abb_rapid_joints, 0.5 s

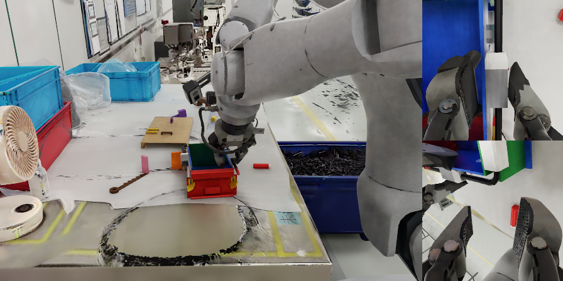R joints 52 -60 -63 -111 96 2 24, 385 -50 88, 9 66 -74, -10 -74 -67, 38. L joints -21 -49 25 -105 4 -22 -39, 391 51 56, 5 -48 -87, -99 -10 0, 22. Camera 447 791 400, -2 -93 -38, -100 2 0
T_ROB_R: MoveAbsJ [51.9,-60.2,-63.0,-111.4,95.9,1.8,24.0], vmax, fine, tool0;
T_ROB_R: g_MoveTo 37.5;
T_ROB_L: MoveAbsJ [-21.0,-48.6,24.5,-105.3,4.1,-22.4,-38.9], vmax, fine, tool0;
T_ROB_L: g_MoveTo 22.0;

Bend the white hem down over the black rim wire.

T_ROB_R: g_MoveTo 36.3;
T_ROB_L: MoveAbsJ [-19.4,-48.7,22.6,-105.3,3.5,-19.8,-40.5], vmax, fine, tool0;
T_ROB_L: g_MoveTo 0.0;
